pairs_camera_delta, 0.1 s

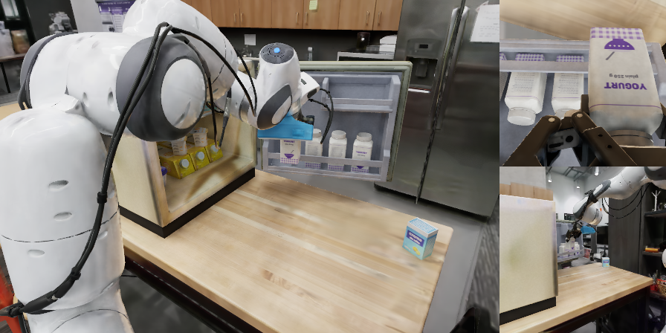R 123 -92 967, 19 42 89, -96 -10 26, 57. Camera 622, -4 -90 -44

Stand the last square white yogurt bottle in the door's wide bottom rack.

position x=-1 y=-18 z=+18 rotation rx=+2.0 ry=+0.5 rz=-1.4 grip=-40
